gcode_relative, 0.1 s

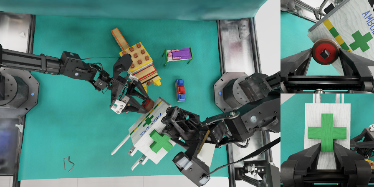R -161 -120 284, -10 48 -87, 59 74 34, 22. L -65 -59 191, -48 -86 -17, -73 28 62, 51. Camera -145 -12 826, 18 -5 -98, 0 -100 5

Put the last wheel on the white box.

T1 G91 G1 X-0.5 Y-0.3 Z-0.2 A0.0 B0.0 C0.0 S0.0
T2 G91 G1 X-0.2 Y-0.8 Z-0.1 A-0.1 B0.2 C0.2 S15.4
